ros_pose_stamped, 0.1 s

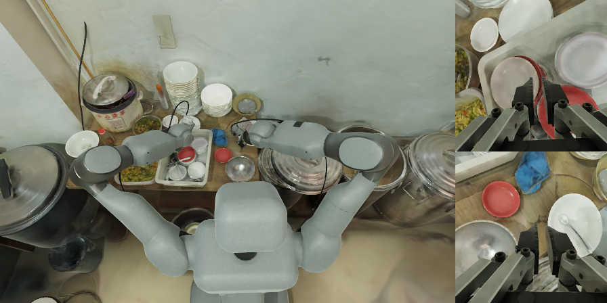R 516 -23 222, 50 18 -85, 74 -60 32, 12. L 589 255 148, 54 12 -83, -33 -88 -33, 9. Camera -144 43 1189, 52 0 -85, -3 -100 -1
right_pose: {position: {x: 0.5160, y: -0.0226, z: 0.2221}, orientation: {x: 0.850, y: 0.447, z: 0.275, w: 0.041}}
right_gripper: {position: 0.0122}
left_pose: {position: {x: 0.5885, y: 0.2548, z: 0.1484}, orientation: {x: -0.935, y: 0.209, z: -0.261, w: 0.120}}
left_gripper: {position: 0.0090}

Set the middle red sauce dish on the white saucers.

right_pose: {position: {x: 0.5159, y: -0.0227, z: 0.2221}, orientation: {x: 0.850, y: 0.447, z: 0.275, w: 0.041}}
right_gripper: {position: 0.0113}
left_pose: {position: {x: 0.5541, y: 0.2346, z: 0.1414}, orientation: {x: -0.939, y: 0.168, z: -0.271, w: 0.126}}
left_gripper: {position: 0.0079}
